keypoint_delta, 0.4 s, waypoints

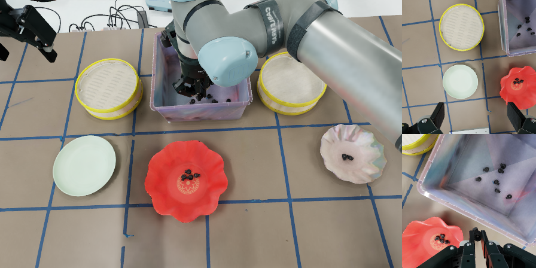R -29 572 369, 0 100 0, 85 0 52, 14. L -332 363 321, 0 100 0, 100 0 -9, 89. Camera 791, -4 91 41, 100 5 0

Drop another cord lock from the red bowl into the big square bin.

R504601612512500508488500493 L500500500504500500495500500
